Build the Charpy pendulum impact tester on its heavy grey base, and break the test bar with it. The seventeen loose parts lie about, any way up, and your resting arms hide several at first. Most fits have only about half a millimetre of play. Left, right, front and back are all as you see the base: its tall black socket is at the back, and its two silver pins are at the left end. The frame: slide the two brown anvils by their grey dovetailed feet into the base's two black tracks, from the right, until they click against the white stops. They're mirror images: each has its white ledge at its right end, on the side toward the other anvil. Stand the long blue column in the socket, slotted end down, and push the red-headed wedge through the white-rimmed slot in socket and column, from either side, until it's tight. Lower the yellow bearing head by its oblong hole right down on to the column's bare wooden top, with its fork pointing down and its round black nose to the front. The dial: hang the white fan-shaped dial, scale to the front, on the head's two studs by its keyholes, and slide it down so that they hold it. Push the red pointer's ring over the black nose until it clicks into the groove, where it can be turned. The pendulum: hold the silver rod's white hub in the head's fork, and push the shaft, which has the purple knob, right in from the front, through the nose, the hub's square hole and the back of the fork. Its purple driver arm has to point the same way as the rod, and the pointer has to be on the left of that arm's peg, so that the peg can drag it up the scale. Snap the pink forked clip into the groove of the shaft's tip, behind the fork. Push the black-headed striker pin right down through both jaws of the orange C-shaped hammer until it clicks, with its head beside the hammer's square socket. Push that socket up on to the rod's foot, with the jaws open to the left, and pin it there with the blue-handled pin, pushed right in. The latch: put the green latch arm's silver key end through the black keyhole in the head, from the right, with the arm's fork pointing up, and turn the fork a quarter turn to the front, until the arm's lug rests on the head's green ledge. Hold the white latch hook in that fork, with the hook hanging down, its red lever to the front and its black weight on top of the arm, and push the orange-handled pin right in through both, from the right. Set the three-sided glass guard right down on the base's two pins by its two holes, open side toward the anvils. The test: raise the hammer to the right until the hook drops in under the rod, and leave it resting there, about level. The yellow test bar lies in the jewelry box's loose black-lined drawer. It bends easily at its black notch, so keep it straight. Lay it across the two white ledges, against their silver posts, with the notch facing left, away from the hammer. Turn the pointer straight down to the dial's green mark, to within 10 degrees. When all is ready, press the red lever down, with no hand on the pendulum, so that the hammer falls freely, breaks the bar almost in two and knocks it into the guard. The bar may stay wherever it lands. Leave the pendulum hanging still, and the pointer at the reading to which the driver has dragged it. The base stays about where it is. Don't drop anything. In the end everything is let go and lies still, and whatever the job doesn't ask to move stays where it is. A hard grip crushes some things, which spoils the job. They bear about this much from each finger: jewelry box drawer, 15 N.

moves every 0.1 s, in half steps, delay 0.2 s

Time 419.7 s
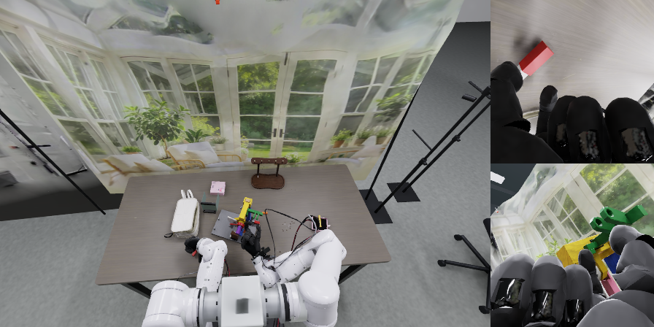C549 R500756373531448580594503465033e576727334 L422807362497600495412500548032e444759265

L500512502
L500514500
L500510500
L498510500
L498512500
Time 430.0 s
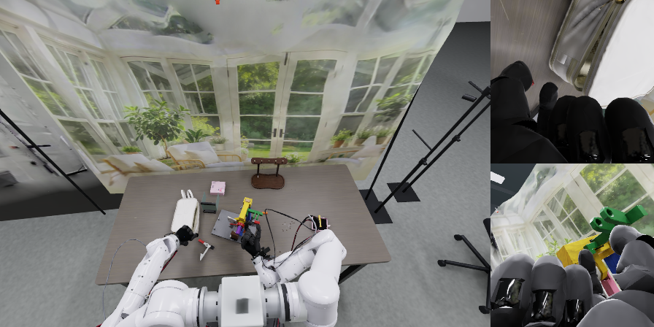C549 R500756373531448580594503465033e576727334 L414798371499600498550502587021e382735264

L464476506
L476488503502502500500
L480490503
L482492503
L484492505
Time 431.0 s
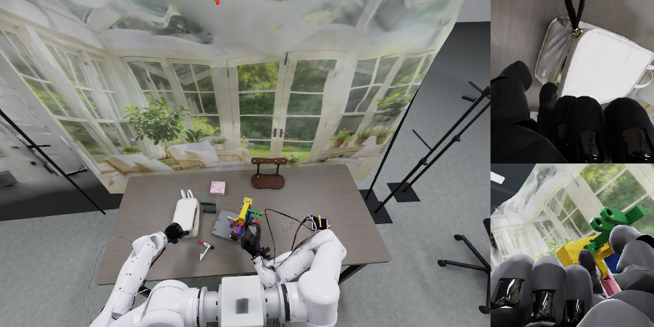C549 R500756373531448580594503465033e576727334 L402791371499600499552502586021e377729264

Le494490502
hold
hold
hold
R507508488
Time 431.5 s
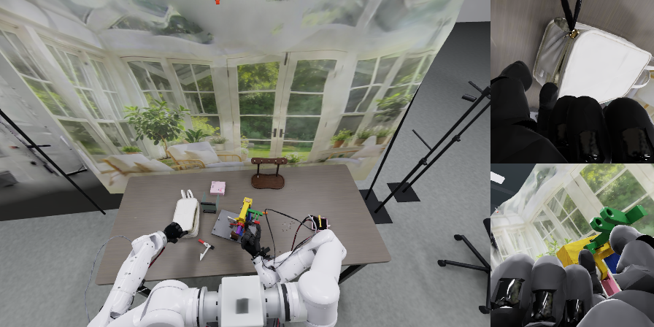C549 R500756373531448580594503465033e576727334 L402790372499600499551501586021e376727264

R511516479
R513520475
R507514484
R507510488
R507510486
R507510484
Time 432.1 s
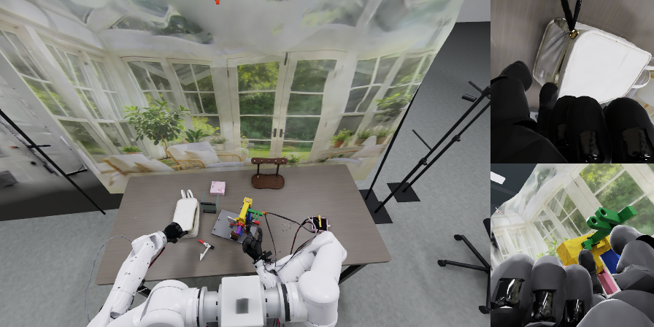C549 R502759369531448579594503465033e577728332 L402790372499600499551501586021e376727264

R507510486
R507510488
R507510488
R505508490e509508486
R502504494e509506488
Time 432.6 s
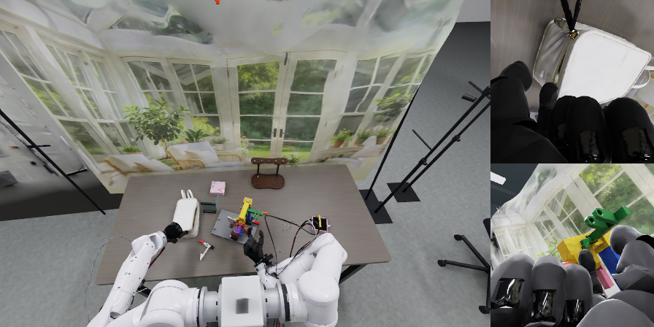C549 R504761367531448579594503465033e577730331 L402790372499600499551501586021e376727264

R502504500
hold
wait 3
R504510508492500498500e506494500
R514534529472502492500e520480503
R529558546452504491500e534464504
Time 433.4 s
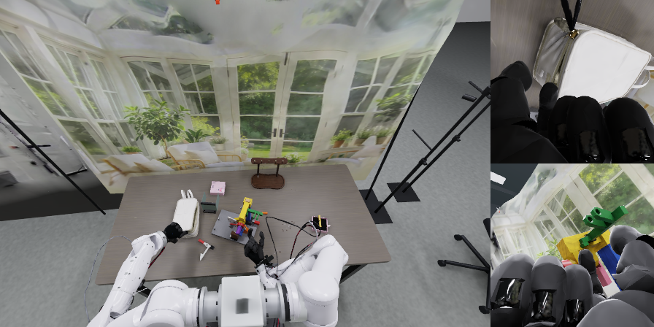C549 R504762366531448580594503465033e578731330 L402790372499600499551501586021e376727264

R536564544444504493500e540454504
R532556530448504497500e538456502
R521532515466502500500e526468499
R510510507486500499500e512484499
R504500502
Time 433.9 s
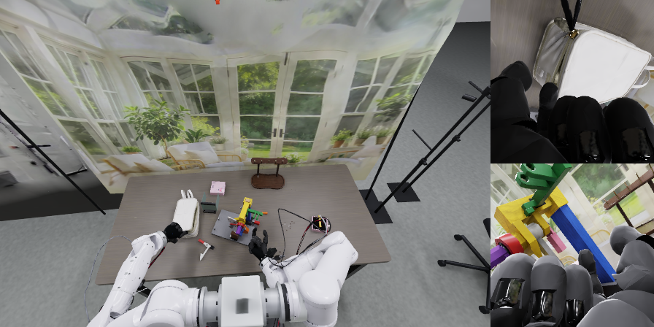C549 R510777374531483594593483466033e585723330 L402790372499600499551501586021e376727264

hold
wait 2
R498508500496500502500e498502500
R486528501482502505500e496508498
R468552498465502508500e492516496
R447566489451500515500e488522495
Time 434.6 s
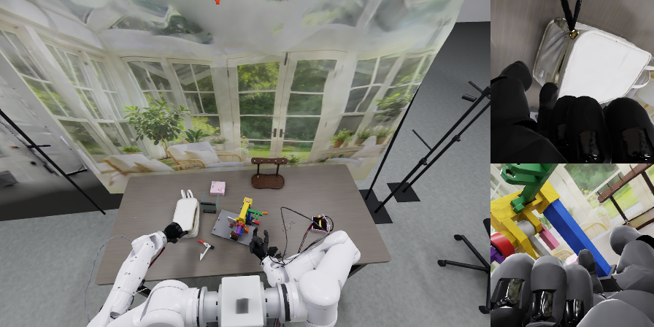C549 R511779375531490594592480467033e587722330 L402790372499600499551501586021e376727264

R429574476441500523500e486526493
R412568463436498528500e482530491
R399554448434496534500e483532489
R391532442438494541500e485530487
R391510442444494541500e485528487
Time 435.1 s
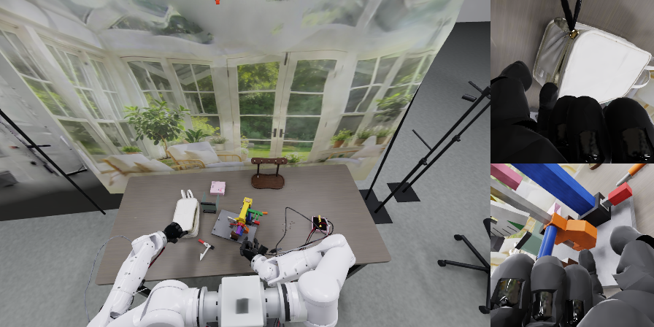C549 R496797369528541587596482478033e584727328 L402790372499600499551501586021e376727264

R403492448452494537500e487524489
R422482460464496532500e491518489
R453484477481498521500e494512494
R480492491491500510500e496506496
R494498498
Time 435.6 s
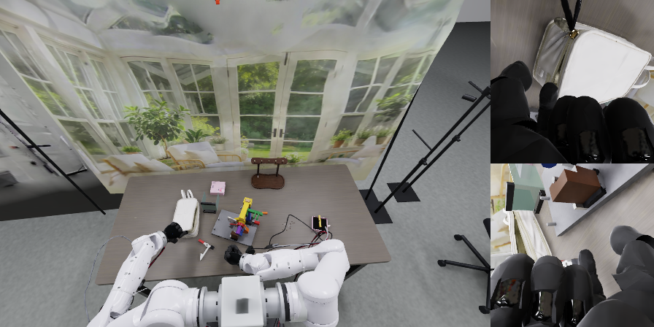C549 R474799357507578563599503486033e581732326 L402790372499600499551501586022e376727264

R496498498
hold
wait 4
R492504506498502500500e490506501
R469510520490510501500e466520504
R436518538478520505500e434538506
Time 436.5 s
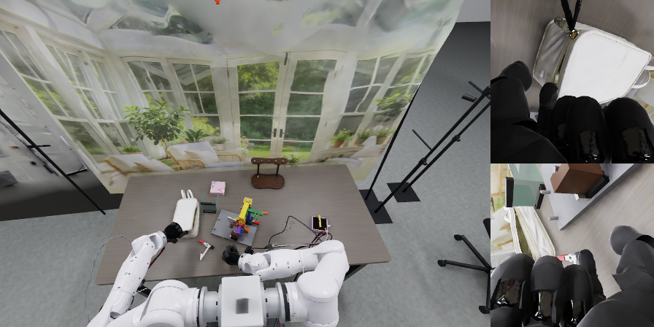C549 R472798355503580560599506486033e581733326 L402790372499600499551501586022e376727264

R405516543465526510500e406550505
R384510536453530515500e388552498
R377502519447532519500e382548489
R382496501445528521500e389538484
R402492488451522519500e409526481
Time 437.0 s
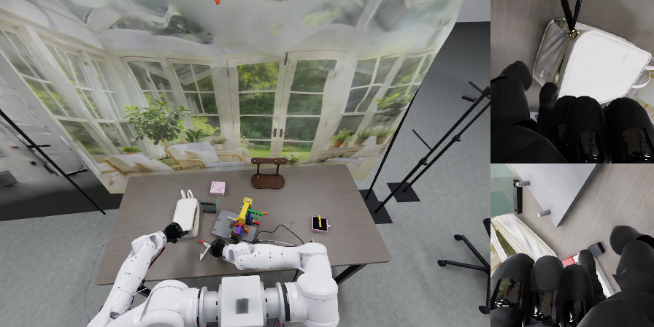C549 R452803362506595531593505465033e562742326 L402790372499600499551501586022e376727264

R436492490467514512500e441516485
R472498496488506505500e474506493
R496502502
R502504502
hold
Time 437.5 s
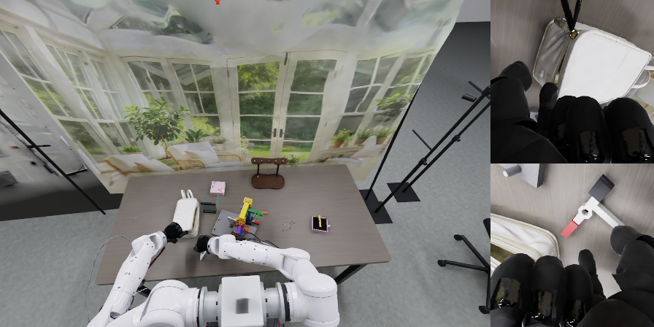C549 R435801360498600503587503451033e546748323 L402790372499600499551501586022e376727264

hold
hold
hold
R502500500500500498495
R502500500500500500495
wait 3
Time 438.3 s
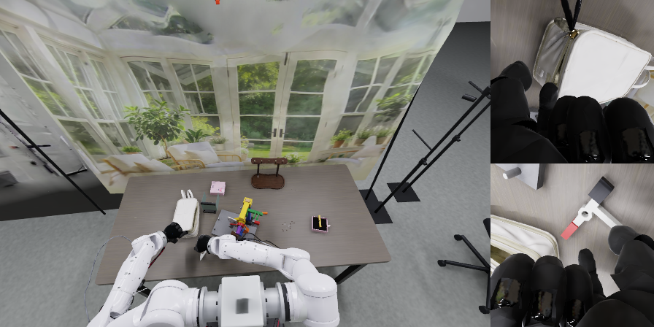C549 R435802361498600503587503451031e546748323 L402790372499600499551501586022e376727264

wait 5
R500506500
R500512500
R500518500
R498518498498502502500
R498510498
R498510498
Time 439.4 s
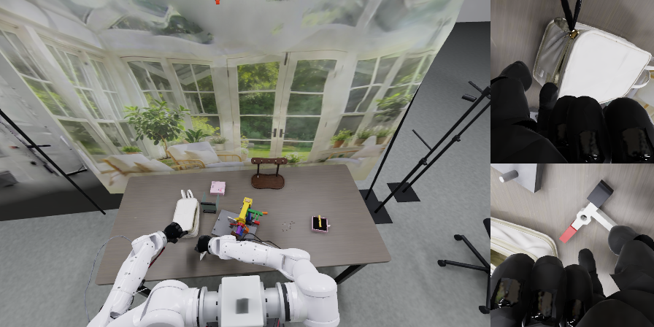C549 R436804361498600503587503451031e546748323 L402790372499600499551501586022e376727264

R498512498
R498516498500500502500
R498516496
R498510498
R498510498
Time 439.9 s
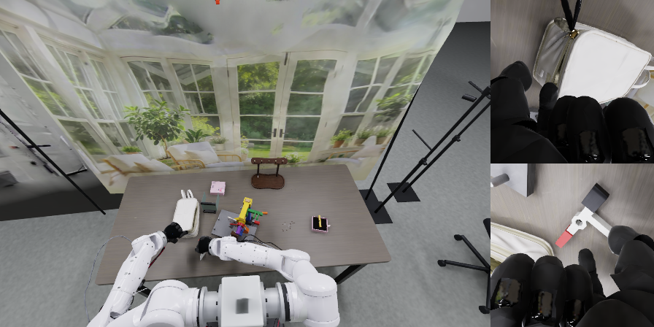C549 R436807361496600502587504450031e546748322 L402790372499600499551501586022e376727264

R496512500
R498516498
R498512498
R496512498
R496512500
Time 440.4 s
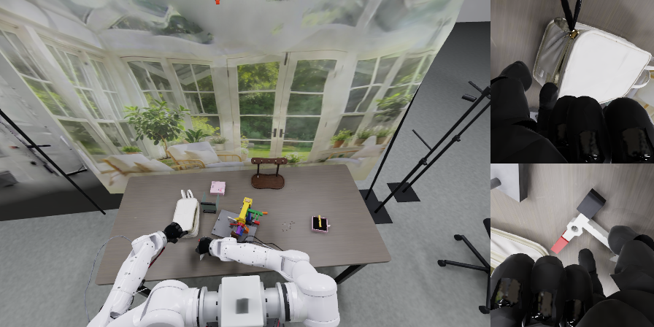C549 R436810361496600502587504450031e545749321 L402790372499600499551501586022e376727264

R498514498
R498510498
R498508498500500502487
R496506500500500502487
R498508498
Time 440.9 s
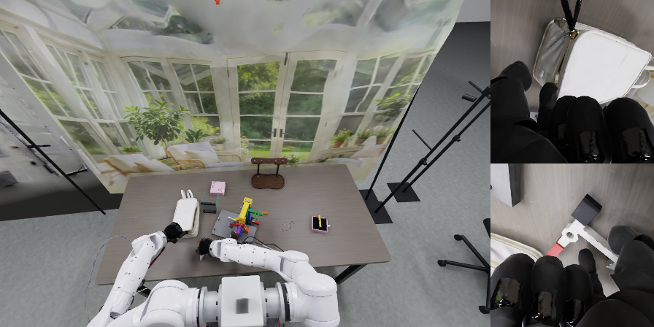C549 R436812361496600502587504450027e544749321 L402790372499600499551501586022e376727264

R498508498
R498504498
hold
hold
hold
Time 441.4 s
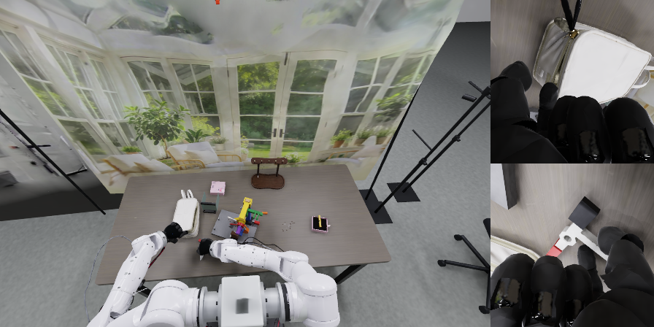C549 R436814361496600502587505450016e544749321 L402790372499600499551501586022e376727264

hold
R498500500500500500484
R498500500500500500484
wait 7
R500490500 L514474497508512498508
R500480500 L528446494516522497508
R500480500 L520452493514518499500
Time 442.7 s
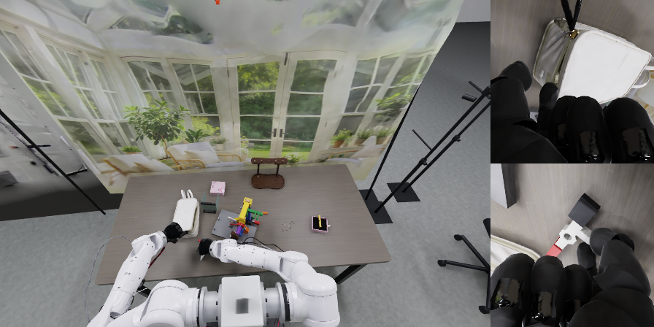C549 R435814361496600502587505450005e544749321 L402790372499600499551501586022e376727264

R502480504 L520454493512518501500
R504476502 L529446492516522499500
R502478504 L524454495512518499500
R517468487 L524454493514520499500
R536458468 L535442490518528497500
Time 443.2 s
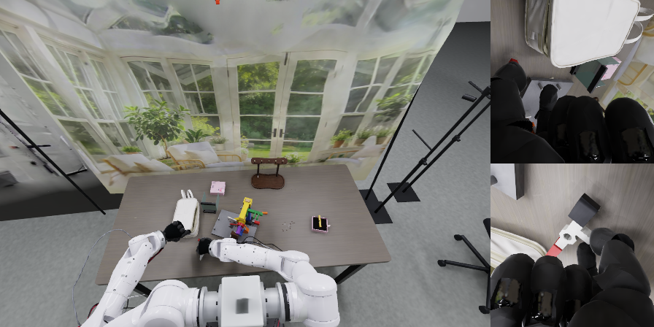C549 R435809360496600502587505450005e546749321 L409777370503599513567489573028e373721261

R544448464512496507498 L541434490522532497500
R544450470523492513498 L539436490522532499500
R541456480529488516498 L539438490522532497500
R537458486531488516498 L541440490522532497500
R532460496533488514498 L541442490522530497500
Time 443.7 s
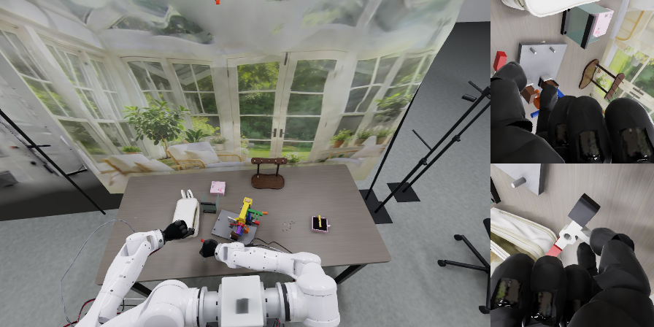C549 R443798355489599513588516455005e558749319 L419762367511596528583476551028e371717260

R530462496533486514498 L541444490522530497500
R528462500531486512498 L541446490522532497500
R528462504531486512498 L540448492524532497500
R528460506533484512498 L540452492522532497500
R530462504533482510498 L543454490522532497500
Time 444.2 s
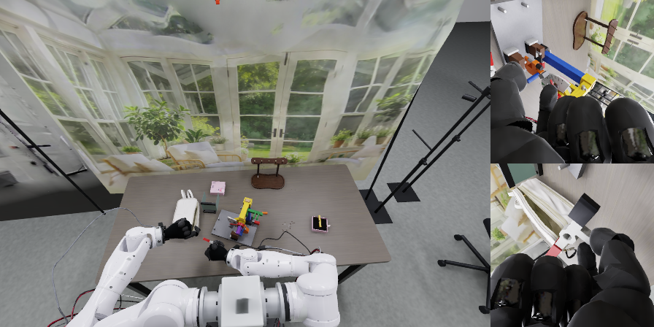C549 R449787354474588539588538473005e573745317 L429748365524588541592466520028e369712264

R530462506532482508498 L541456490522532499500
R528462506532482508498 L541458490522532499500
R526460507534482506498 L540464492522532499500
R526462507532480506498 L541468490520532497500
R523460511532478504498 L541472490520532499500
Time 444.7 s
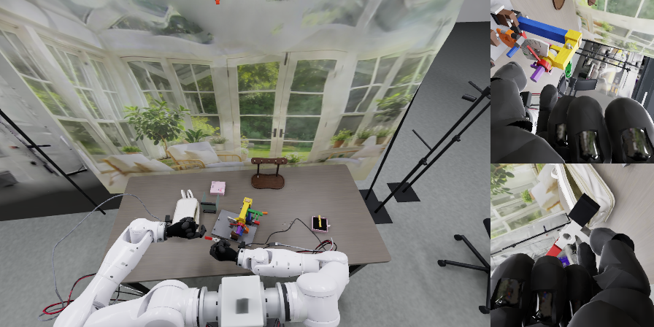C549 R455777354458570557586550501005e583738317 L440736362539578549592463486028e366706272

R525464515532480502498 L539474490522532499500e512556535
R523464517532480500498 L528478500514518497500
R521464517532478500498 L512486505506504496500
R519462521532478500498
R519464523532478498498
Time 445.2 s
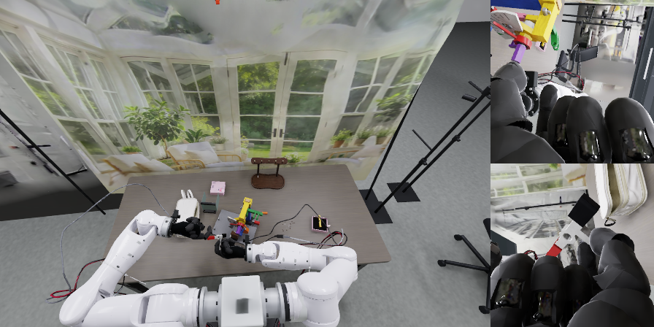C549 R459768355445554564582549529005e589732319 L448731360552570550585465461028e366706280

R517464525532478496498
R515462527532478494498
R512462529532478494498
R510462529533478492498 Le498488504
R510462531531478490498 Le498486504
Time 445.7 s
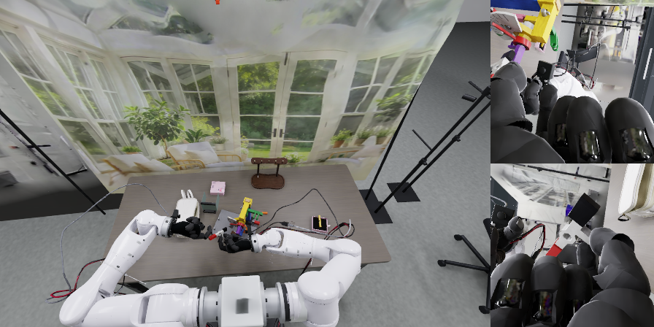C549 R463759358430536562572533561005e591724324 L448731360552569550585465461028e366706280

R508460531531478490498
R506460530531478490498
R506460528531478488498
R506460528531478486498
R507458526531478486498
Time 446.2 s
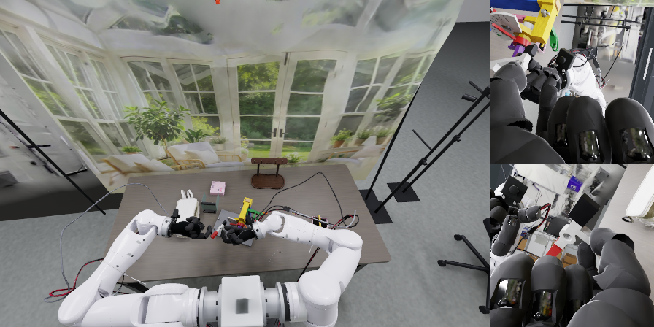C549 R465751363421528554559509581005e590716330 L448731360552569551585465461028e365705280

R507458526529480484498
R505458526529480484498
R505458526529480482498
R505458526529480482498
R498462534527482481498 Le498488504
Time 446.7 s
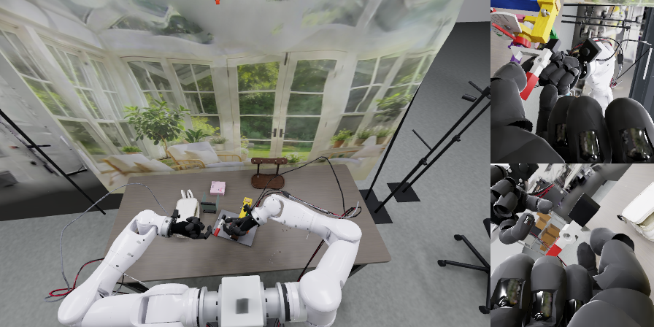C549 R467743368415528545540480589005e587708337 L448731360552569551585465461028e365704281

R490468539527482481498 Le498488504
R491478526517488489498
R485490521506496498498
R483504519
R483506519
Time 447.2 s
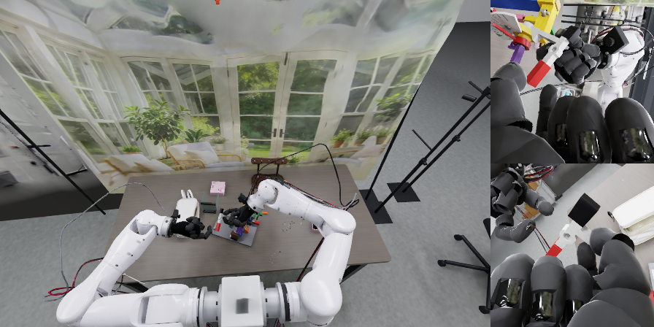C549 R467737375413532538524459588005e580700343 L448730360552569551585465461028e365703281

R487506515
R489504513
R489504511
R489504511
R489506511e488490507
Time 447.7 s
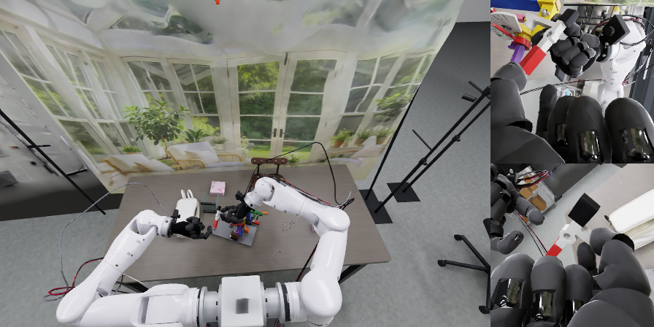C549 R463738379413532539524459588005e576700346 L448731360552569551585465461028e365703281

R491504510e490488507
R496500506
R498496504
R500496502
R500496502
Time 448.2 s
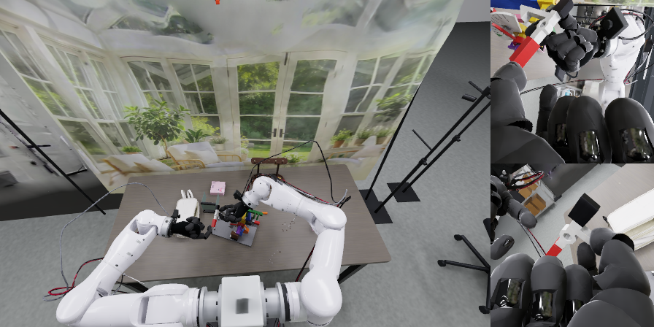C549 R461740380413532538524459588005e573699347 L448731360552569551585465461028e365703281

R500496502
R500496502
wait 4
L508510508500500502500
L517520515500500504500
L523522519500500504500
L521520519502502504500
L513512513
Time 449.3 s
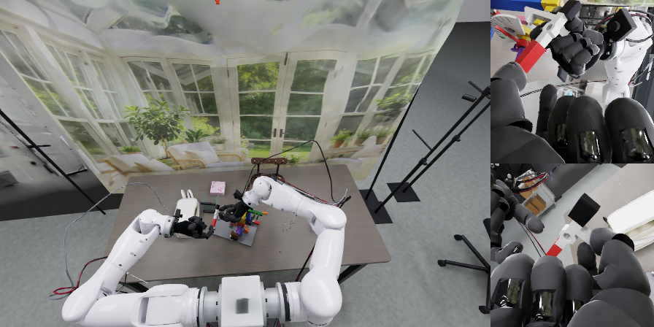C549 R461740381413532538524459588005e573699347 L450733362550570550586467461028e366708283

L510508509
L508510508
L510514509e503506510
L508512508e501502510
L504508504
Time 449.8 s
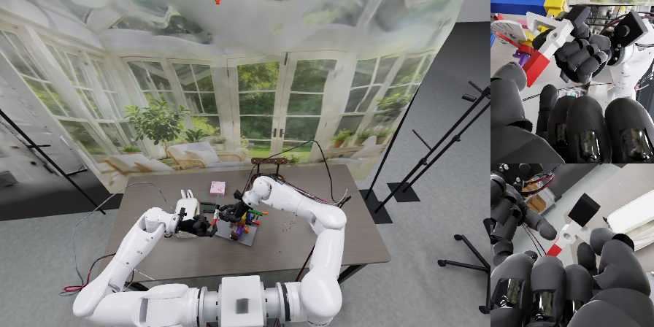C549 R461740381413532538524459588005e573699347 L453736365549571551586469460028e368714286

L504508506
L506510508
L506508506
L504506504500500500492
L504506502500500500492
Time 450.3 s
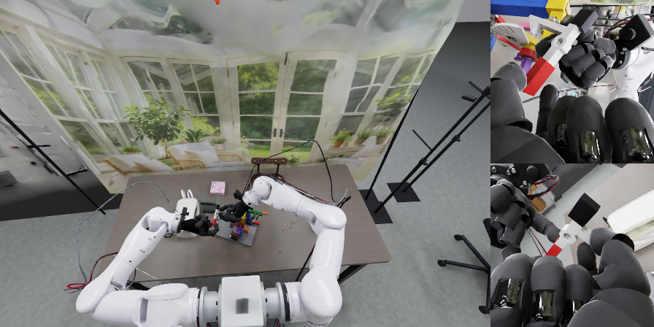C549 R461740381413532538524459588005e573699347 L455739366550571551586468460028e369715288

L504506502
L502504504
L500504502e498494504
L500502500e496492502
hold
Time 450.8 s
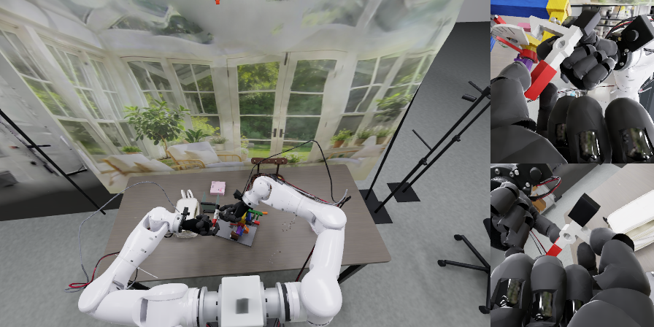C549 R461739381413532538524459588005e573699347 L455739367550570551586468460023e370716289

hold
hold
L500500500500500500478
L500500500500500500478
L500500500500500500490
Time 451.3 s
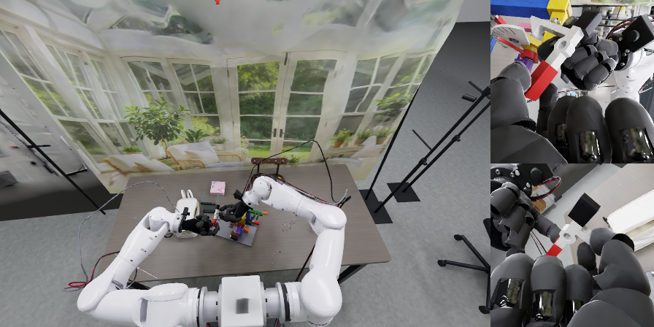C549 R461739381413532538524459588005e573699347 L455740367550571551586468460018e369715289

L500500500500500500490
L500500500500500500490
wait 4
R500500500500500500519
R500500500500500500519
R500500500500500500512
hold
hold
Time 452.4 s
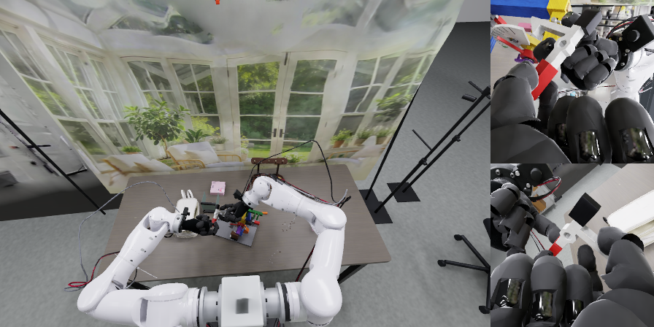C549 R461739381413532539524459588017e573699347 L455740367550571551586468460013e369715289

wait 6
R510488495
R523476489
R529470488
R529470488
R527470487
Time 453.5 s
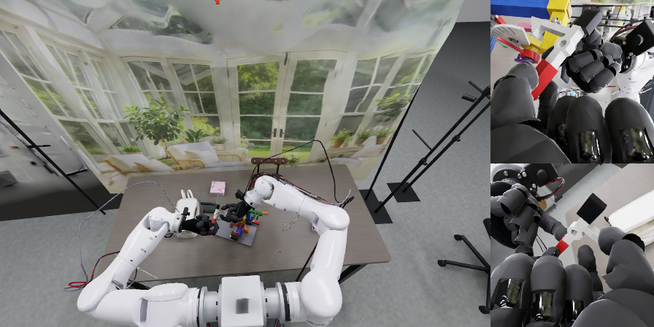C549 R464737379413532538524459588018e576698346 L455740367550571551586468460013e369715289

R527468487
R516480493e516480493
R506492498e506484498
hold
hold
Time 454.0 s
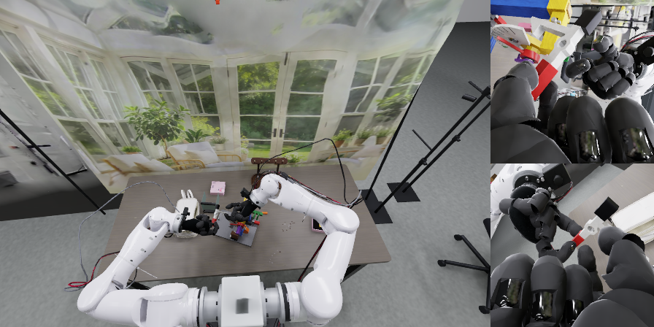C549 R470731377413531539524459588018e582695343 L455740367550571551586468460013e369715289

hold
hold
R526498505489508509516
R553494513479516517516
R573498520475520521508
